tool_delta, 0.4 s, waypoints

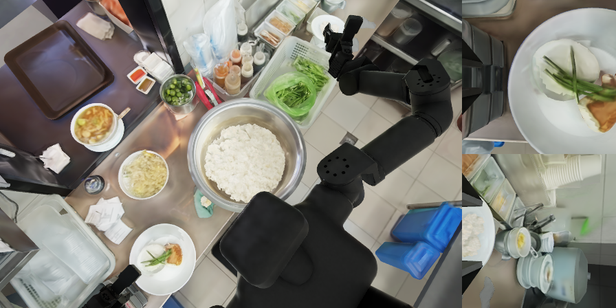R 421 800 725, 16 27 95, 99 0 -16, 60. L -370 910 -252, -5 100 -5, 75 0 -67, 23. Camera 1059, 0 97 25, 100 0 0

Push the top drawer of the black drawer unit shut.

R500500500500500500499 L531500472500498499520
